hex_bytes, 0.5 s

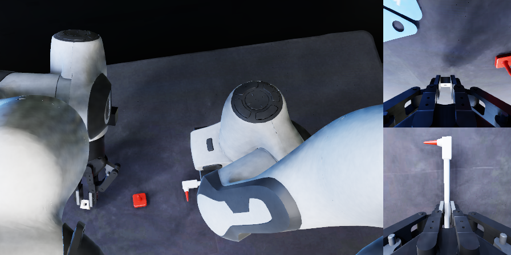R 87 957 298, 0 100 -1, -13 1 99, 8. L -199 956 261, -7 84 -53, 99 0 -13, 16. Camera 1000, 0 92 39, 100 0 0

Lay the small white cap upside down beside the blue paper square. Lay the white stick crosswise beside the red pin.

80C7EE8B87E67F87CCFFB89B7DF8A56F85886AAFFD
